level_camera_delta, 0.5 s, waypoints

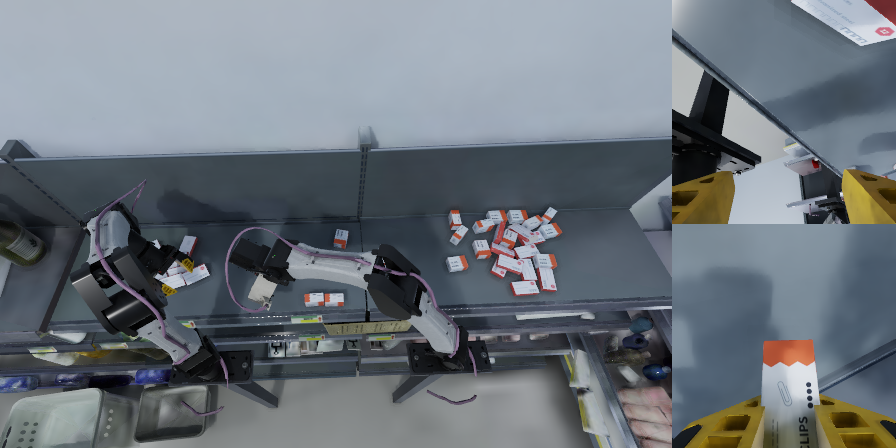R -186 862 411, -22 86 45, -91 -35 23, 19. L -416 833 360, 41 90 -16, 48 -6 88, 56. Camera 953, -1 84 54, 100 1 0

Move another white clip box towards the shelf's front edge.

R528526484519470457481 L505493487491498498501
